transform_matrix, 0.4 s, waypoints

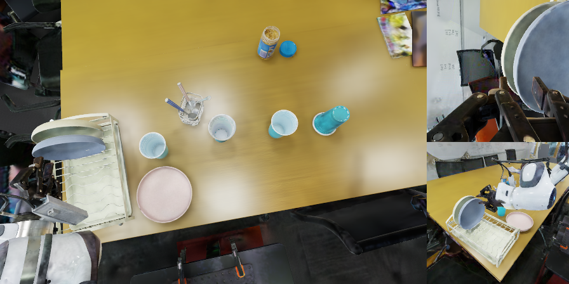R 607 354 276, 94 3 -34, -34 -3 -94, 34. Camera 433 -97 864, 22 -3 -98, -22 -98 -2
matrix: 0.045 -0.338 0.940 0.607 -0.999 -0.035 0.035 0.354 0.021 -0.940 -0.339 0.276; gripper: 0.034

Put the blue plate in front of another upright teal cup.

matrix: 0.028 -0.225 0.974 0.670 -1.000 -0.007 0.027 0.356 0.000 -0.974 -0.225 0.250
